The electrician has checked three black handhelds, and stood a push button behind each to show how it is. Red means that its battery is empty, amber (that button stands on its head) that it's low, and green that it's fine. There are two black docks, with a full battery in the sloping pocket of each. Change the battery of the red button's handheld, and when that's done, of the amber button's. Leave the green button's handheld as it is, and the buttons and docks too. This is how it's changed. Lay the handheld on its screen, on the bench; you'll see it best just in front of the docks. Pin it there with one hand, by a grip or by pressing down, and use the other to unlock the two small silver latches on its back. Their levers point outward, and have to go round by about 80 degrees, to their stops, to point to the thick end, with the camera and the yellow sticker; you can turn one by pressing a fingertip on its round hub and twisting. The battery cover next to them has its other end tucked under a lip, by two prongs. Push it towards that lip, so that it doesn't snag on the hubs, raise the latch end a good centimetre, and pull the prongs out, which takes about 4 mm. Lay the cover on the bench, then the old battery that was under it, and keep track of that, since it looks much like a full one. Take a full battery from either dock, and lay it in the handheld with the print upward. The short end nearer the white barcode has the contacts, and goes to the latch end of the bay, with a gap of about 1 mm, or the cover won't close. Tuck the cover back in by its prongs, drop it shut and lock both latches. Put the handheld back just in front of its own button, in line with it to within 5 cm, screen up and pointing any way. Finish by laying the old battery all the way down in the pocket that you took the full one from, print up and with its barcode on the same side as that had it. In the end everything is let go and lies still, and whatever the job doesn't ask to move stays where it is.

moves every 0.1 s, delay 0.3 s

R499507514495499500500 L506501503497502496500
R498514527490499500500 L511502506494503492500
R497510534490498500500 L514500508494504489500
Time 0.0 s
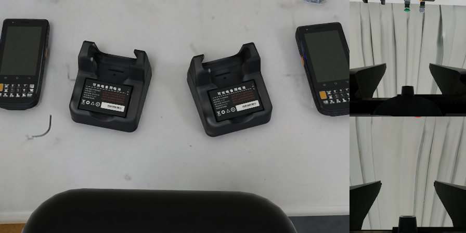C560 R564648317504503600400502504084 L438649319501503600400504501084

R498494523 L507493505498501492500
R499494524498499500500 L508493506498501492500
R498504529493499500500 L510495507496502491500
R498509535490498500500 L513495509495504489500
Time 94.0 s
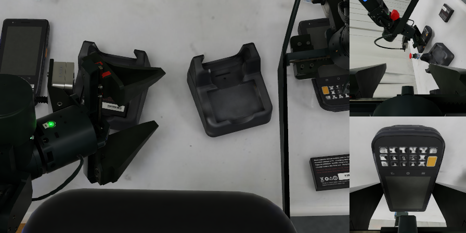C560 R556704394495590543401501487070 L494661352582522553489597477084

R499507499
R499507500
R498506499
R499504499
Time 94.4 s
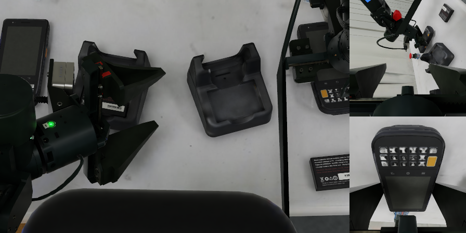C560 R556706394495590543401501487070 L494661352582522553489597477084

R499502499
R498502499
R499502499
R499502499
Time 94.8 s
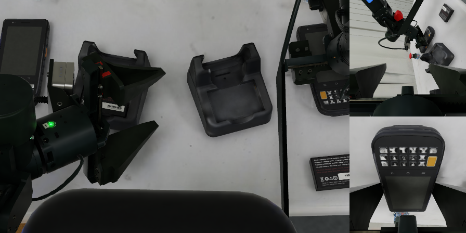C560 R556707394495590543401500487070 L494661352582522553489597477084

R499502499
R499502499
R499502499
R499501499
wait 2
R500501499499501500515
R500500499499501500515
R501484490499500500511
R501468482
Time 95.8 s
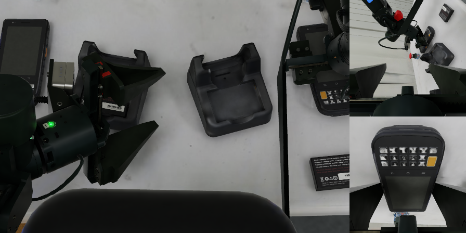C560 R556707394494590543401500487070 L494661352582522553489597477083

R501465479498505501500
R500472481498511502500
R500487478495517503495
R499491478493520503495
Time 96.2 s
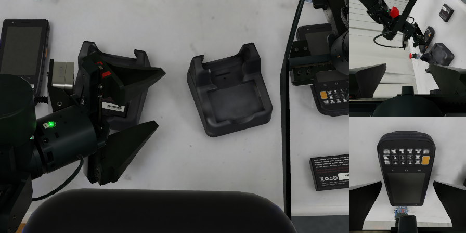C560 R556699390494590544401499489082 L494661352582522553489597477083

R499491479494521504495
R500492479494522504500
R501494479494523504500
R501495479494523503500
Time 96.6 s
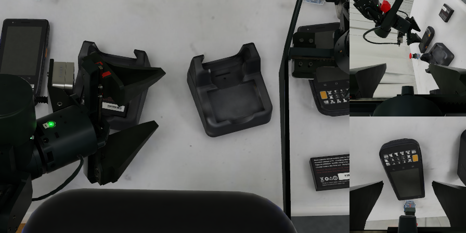C560 R555695383499592538401494511077 L494661352582522553489597477083

R500495479494522503500
R500496479494522503500
R501497479494522503494
R502499479494522503494
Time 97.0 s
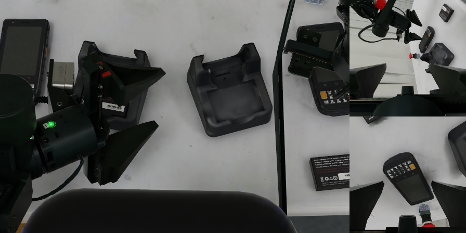C560 R555693377503595532408490537076 L494661352582522553489597477083

R502499479494522503494
R503500479494522503500
R503501479494522503500
R502503479494522503500
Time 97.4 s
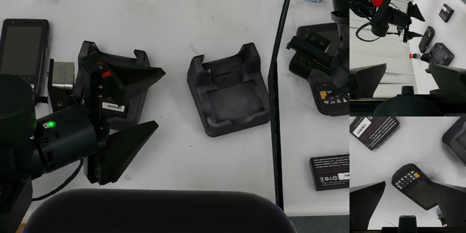C560 R554693370505597524421489561069 L494661352582522553489597477083

R502504478494522503495
R502504478494522503500
R501504479494522504500
R501504479493522504500
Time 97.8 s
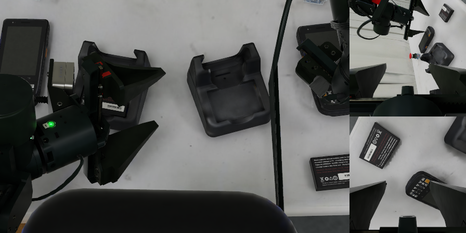C560 R555695364505599516441490580066 L494661352582522553489597477083

R501504478493522504500
R502505478493522503500
R503505478493521503494
R503503480494519503494
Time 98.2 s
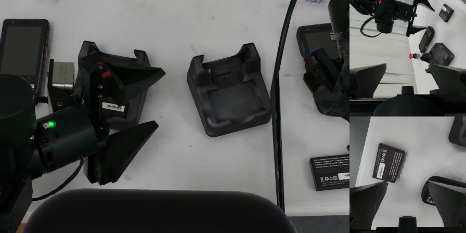C560 R554698358503600509464493593064 L494661352582522553489597477083

R503501484495514502500
R502503489497508500500
R502505492498504499500
R503505495
